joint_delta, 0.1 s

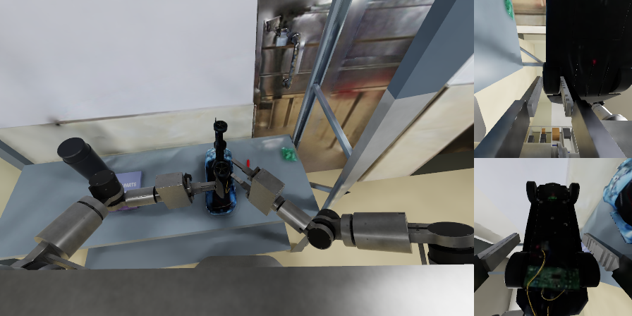R joints 128 -85 -12 58 -95 -45 61, 426 8 246, 67 74 3, -1 5 -100, 78. L joints -98 -94 108 -64 -97 64 18, 396 79 200, 15 -99 0, 2 0 100, 21. Torso joints 10. Base. Camera 83 1 826, 55 0 -83, -1 -100 -1

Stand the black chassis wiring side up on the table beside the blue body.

R504488500483502502507499 L500500500500500500500479
